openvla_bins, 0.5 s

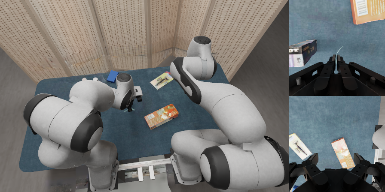R 231 -56 960, -1 52 85, 6 85 -52, 85. L -100 78 1106, 0 52 85, 26 83 -50, 4. Camera 1095, -1 -52 -86

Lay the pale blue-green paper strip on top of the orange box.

128 128 128 128 128 128 255 168 131 118 128 128 128 0
